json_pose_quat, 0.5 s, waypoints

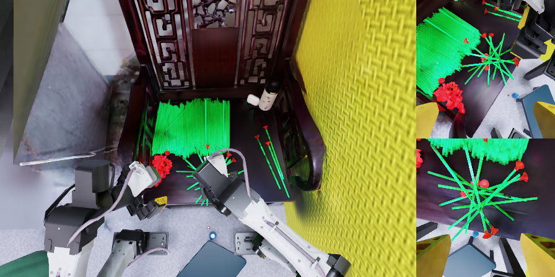R 200 -67 172, 34 8 -94, 25 -97 1, 72. L 176 123 279, 38 -57 -73, -81 -58 4, 94. Camera 75 -45 906, 36 1 -93, -1 -100 -2
{"right": {"position": [0.200, -0.067, 0.172], "rotation": [0.020, -0.976, -0.127, -0.177], "gripper": 0.072}, "left": {"position": [0.176, 0.123, 0.279], "rotation": [0.185, 0.831, -0.417, 0.319], "gripper": 0.094}}

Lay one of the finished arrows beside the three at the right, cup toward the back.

{"right": {"position": [0.207, -0.051, 0.159], "rotation": [0.046, -0.994, 0.050, -0.084], "gripper": 0.024}, "left": {"position": [0.176, 0.122, 0.279], "rotation": [0.187, 0.830, -0.418, 0.319]}}
